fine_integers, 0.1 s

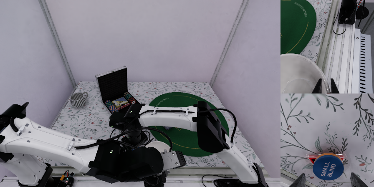R 159 48 42, 2 2 -100, 64 -77 0, 65. L 19 -72 153, 23 -72 -66, -97 -21 -11, 12. Camera -161 16 656, 76 1 -64, 1 -100 0
15898,4777,4244,-29414,-10681,-362,6483,1867,-7217,15265,19186,-16349,9682,1223

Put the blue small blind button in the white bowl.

15900,4750,3416,-29419,-10645,-317,6399,1867,-7212,15258,19198,-16366,9673,0
